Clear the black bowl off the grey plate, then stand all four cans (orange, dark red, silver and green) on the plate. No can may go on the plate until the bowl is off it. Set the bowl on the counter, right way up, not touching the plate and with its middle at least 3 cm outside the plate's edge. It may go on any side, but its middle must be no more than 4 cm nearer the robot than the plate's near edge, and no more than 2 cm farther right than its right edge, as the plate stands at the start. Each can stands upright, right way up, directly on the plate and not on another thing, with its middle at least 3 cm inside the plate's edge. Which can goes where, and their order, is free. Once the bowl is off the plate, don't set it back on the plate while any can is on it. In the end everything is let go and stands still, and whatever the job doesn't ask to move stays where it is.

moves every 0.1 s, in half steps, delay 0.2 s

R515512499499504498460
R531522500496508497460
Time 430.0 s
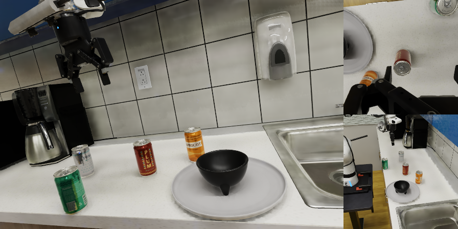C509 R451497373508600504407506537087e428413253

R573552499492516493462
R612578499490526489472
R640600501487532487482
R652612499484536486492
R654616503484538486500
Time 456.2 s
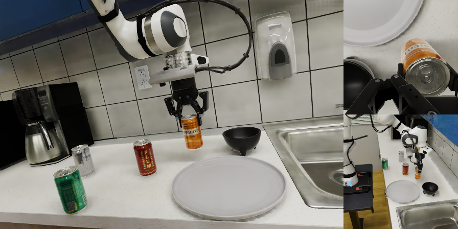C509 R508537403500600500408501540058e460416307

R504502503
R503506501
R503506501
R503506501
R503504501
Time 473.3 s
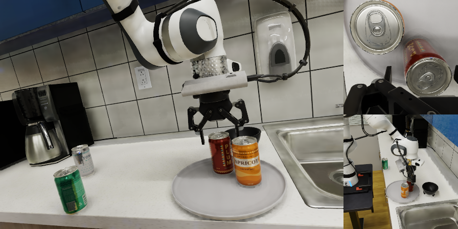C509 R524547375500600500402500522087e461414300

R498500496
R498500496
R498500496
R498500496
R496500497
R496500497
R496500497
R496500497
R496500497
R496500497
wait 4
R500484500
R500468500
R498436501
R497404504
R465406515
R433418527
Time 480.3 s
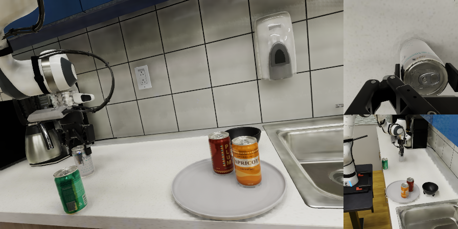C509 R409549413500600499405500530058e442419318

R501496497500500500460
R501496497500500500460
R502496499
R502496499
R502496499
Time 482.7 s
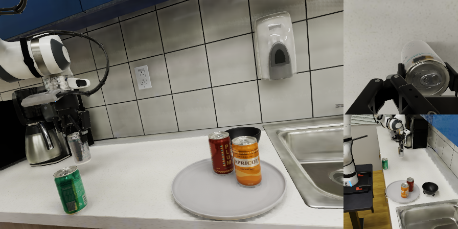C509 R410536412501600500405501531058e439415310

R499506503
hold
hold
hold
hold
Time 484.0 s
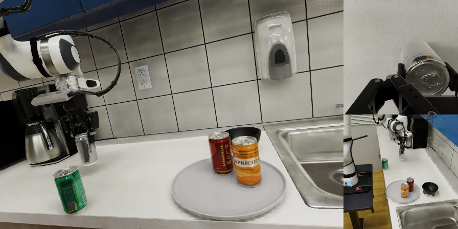C509 R423538408498600496405499530058e441414307

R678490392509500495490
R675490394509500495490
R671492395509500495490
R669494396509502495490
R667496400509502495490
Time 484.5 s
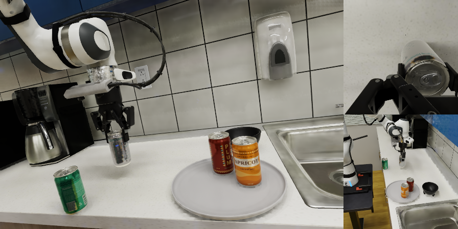C509 R457537391498600496405499530058e441410294

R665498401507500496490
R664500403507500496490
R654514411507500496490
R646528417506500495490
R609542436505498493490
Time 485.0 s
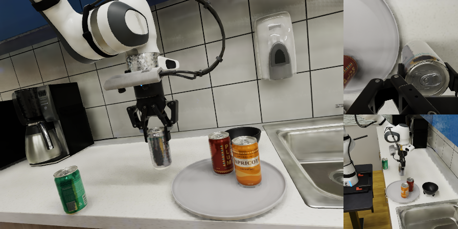C509 R489537374497600498405498531058e442409288

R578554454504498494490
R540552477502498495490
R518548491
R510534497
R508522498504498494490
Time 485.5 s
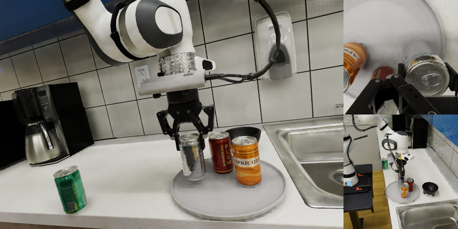C509 R504544365498600498405498531058e447409289

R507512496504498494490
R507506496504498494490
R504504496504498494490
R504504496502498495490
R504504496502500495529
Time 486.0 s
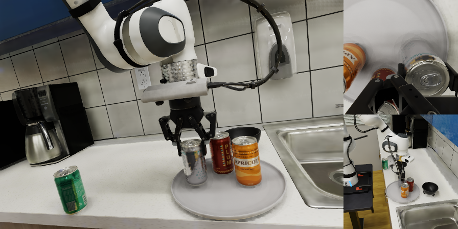C509 R504546366498600499405498531058e449410291

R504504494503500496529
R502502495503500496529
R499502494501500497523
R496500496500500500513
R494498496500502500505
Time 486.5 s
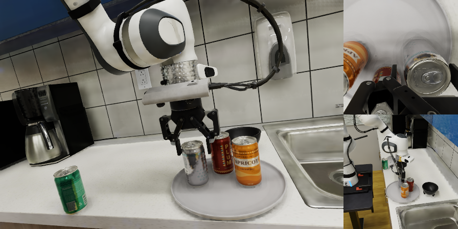C509 R505547366500600500405500530082e449410291

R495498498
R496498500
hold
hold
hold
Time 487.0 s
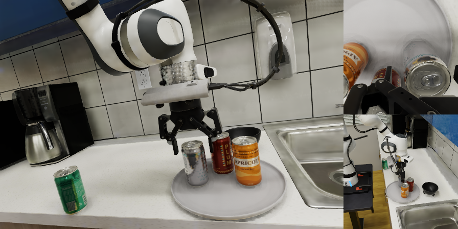C509 R505547365500600500405500530087e449409290

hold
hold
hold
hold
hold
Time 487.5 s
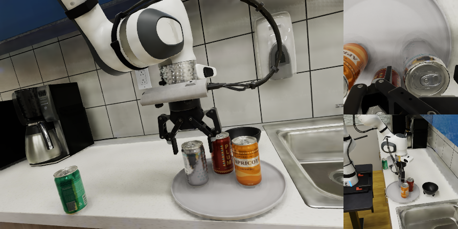C509 R505547365500600500405500531087e448409290

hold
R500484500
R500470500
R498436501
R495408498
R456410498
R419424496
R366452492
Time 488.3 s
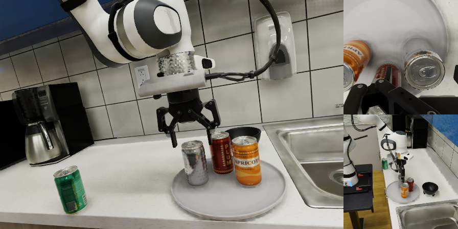C509 R504538365501600500405501531087e444409285

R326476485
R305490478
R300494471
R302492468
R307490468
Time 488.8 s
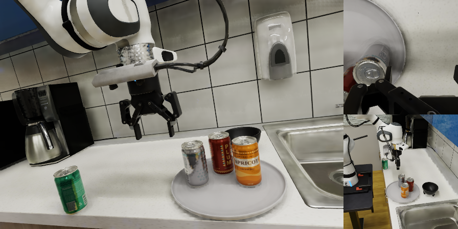C509 R475534366500600500405500530087e432409272

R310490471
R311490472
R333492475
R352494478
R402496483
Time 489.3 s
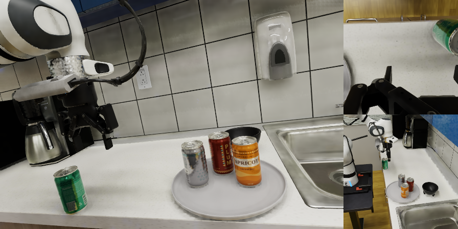C509 R439533363500600501405500530087e425412259

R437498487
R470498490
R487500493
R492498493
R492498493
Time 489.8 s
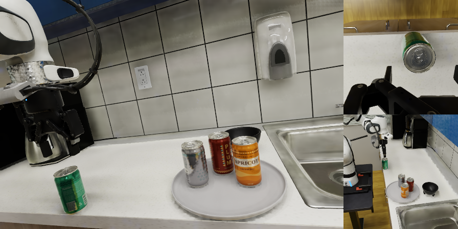C509 R426533362501600502405500531087e424413254

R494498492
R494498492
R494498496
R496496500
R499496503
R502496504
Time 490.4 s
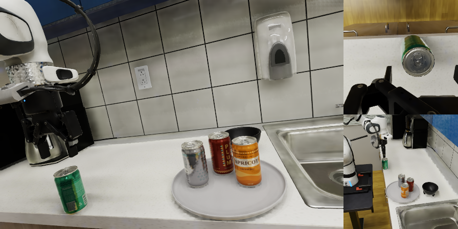C509 R425533361500600500405500531087e424413254

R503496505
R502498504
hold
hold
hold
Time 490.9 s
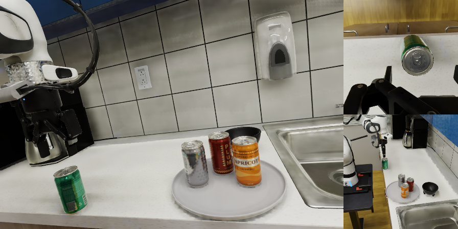C509 R425532361500600500405500531087e423413254

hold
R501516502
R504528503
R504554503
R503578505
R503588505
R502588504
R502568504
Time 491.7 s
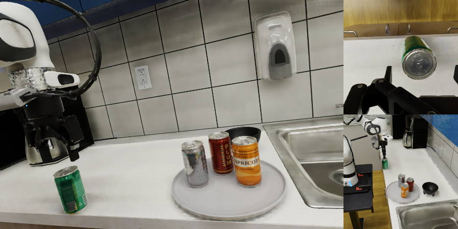C509 R425539361501600499405501531087e424412259

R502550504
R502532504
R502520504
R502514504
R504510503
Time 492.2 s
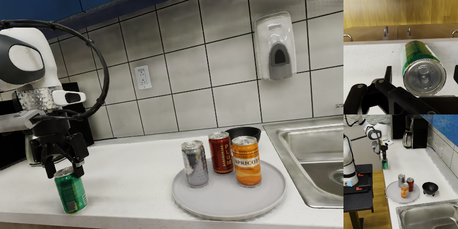C509 R425547361499600498405500531087e425410268

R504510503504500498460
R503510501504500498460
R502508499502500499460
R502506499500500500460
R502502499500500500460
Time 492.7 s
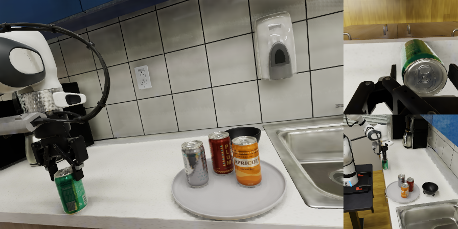C509 R426548362500600500405500531065e426410269

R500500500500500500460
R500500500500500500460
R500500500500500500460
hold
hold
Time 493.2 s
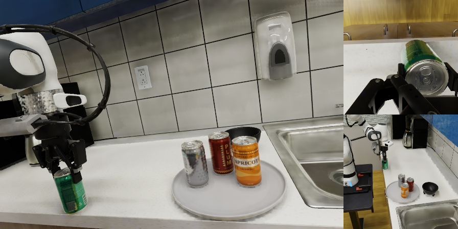C509 R426548362500600500405500531058e426410269

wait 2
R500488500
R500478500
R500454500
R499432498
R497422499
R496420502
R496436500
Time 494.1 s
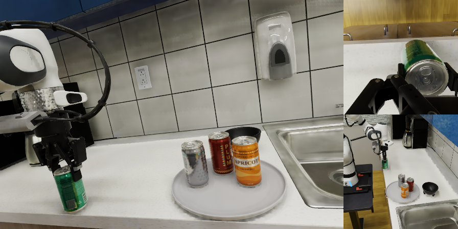C509 R426545362499600499405499532058e426410266

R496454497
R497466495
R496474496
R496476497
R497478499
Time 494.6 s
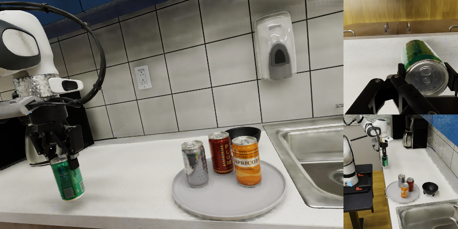C509 R426539362500600500405500532058e425411260

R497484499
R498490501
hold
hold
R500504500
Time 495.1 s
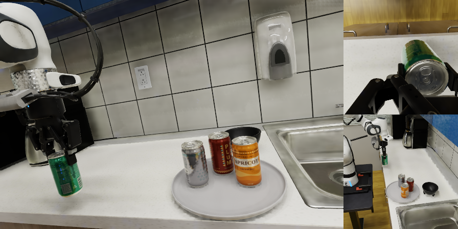C509 R426536362500600500405500531058e424412257

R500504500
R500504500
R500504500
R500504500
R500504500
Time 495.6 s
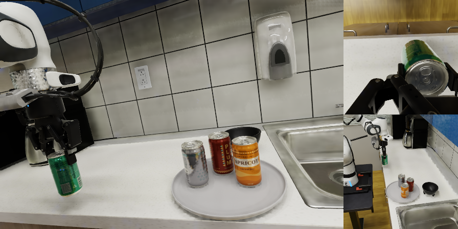C509 R426536361500600500405500531058e424412257

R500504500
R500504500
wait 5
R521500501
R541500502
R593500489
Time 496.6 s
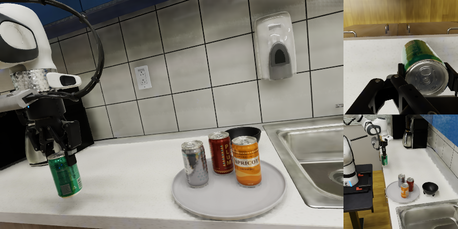C509 R426536361500600499405500531058e424412258

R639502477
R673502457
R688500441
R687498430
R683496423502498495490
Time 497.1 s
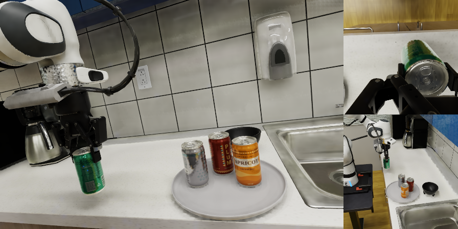C509 R449537358498600499405498531058e425411259

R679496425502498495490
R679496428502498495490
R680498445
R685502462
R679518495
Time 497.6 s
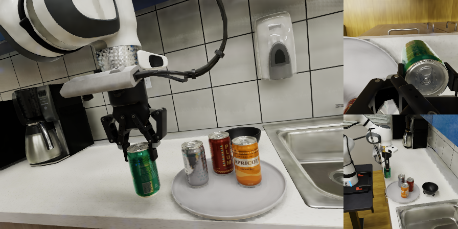C509 R483536344499600499405499531058e427411261

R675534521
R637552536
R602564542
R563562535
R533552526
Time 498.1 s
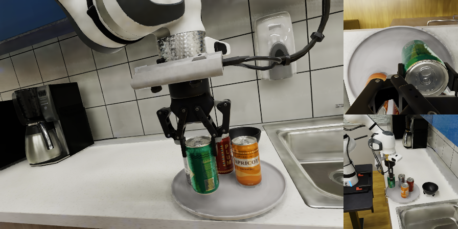C509 R511540344499600501405499532058e438408273

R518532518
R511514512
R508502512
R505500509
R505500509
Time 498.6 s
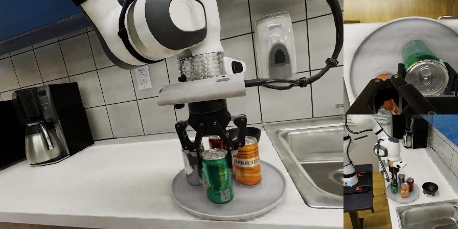C509 R514547346498600499405499531058e447408283

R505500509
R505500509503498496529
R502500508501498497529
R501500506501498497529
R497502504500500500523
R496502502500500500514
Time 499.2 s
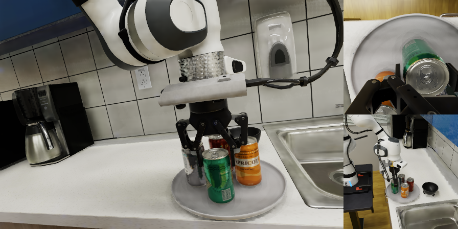C509 R515546347500600500405500531073e447409283

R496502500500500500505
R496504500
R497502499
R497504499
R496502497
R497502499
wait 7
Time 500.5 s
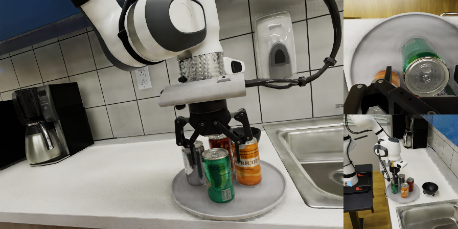C509 R515547347500600500405500530087e447408282

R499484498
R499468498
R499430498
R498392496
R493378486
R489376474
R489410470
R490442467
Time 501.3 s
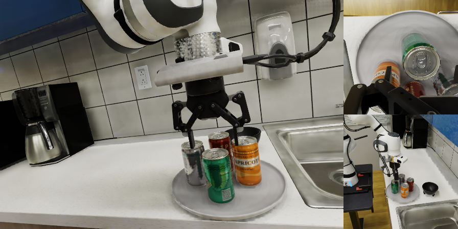C509 R515534347500600501405500530087e442408277

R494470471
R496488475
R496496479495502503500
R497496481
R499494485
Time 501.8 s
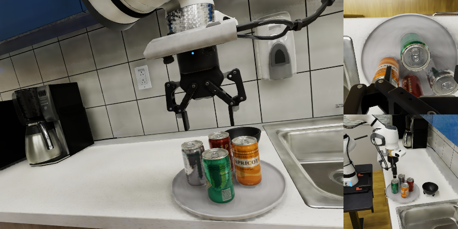C509 R514528345501600501405500530087e436408270

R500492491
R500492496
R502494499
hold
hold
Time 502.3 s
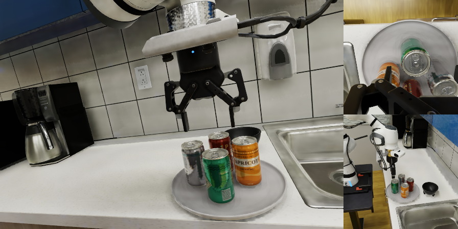C509 R514527343500600500405500531087e435408270

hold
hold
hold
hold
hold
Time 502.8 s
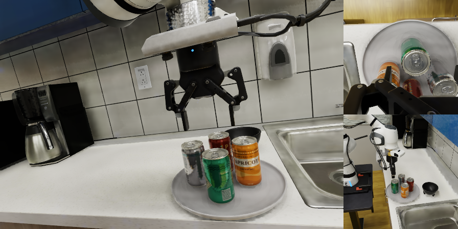C509 R514527343500600500405500531087e435408270

hold
hold
hold
hold
hold
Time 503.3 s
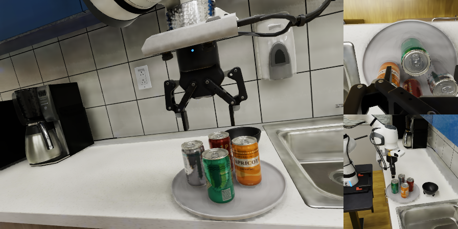C509 R514527343500600500405500531087e435408270

hold
hold
hold
hold
hold
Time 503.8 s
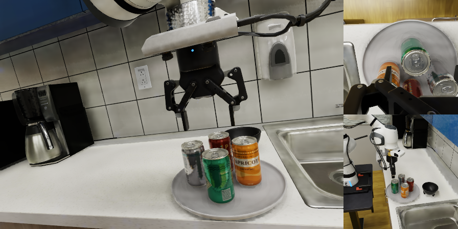C509 R514527343500600500405500531087e435408270

done
